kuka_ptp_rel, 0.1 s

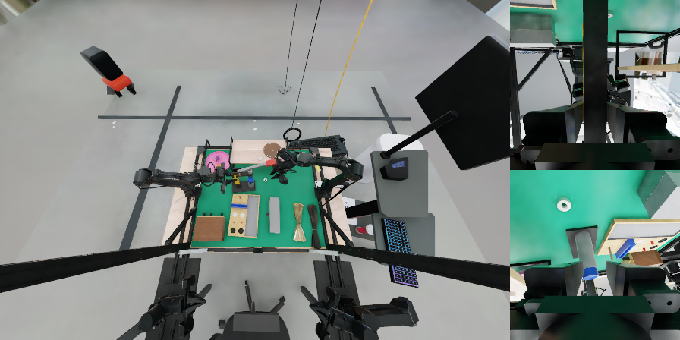R joints -23 86 57 -26 -30 -17, 65 -91 153, -25 66 -71, -97 -15 21, 27. L joints 9 51 14 27 3 1, 39 144 190, 9 -98 -19, 100 9 0, 25. Camera -281 18 1024, 41 0 -91, 1 -100 0

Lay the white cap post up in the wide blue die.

R: PTP_REL {A1 -2.71, A2 1.68, A3 1.25, A4 4.29, A5 -2.33, A6 -0.37}
R: GRIP(27.2)
L: GRIP(12.0)
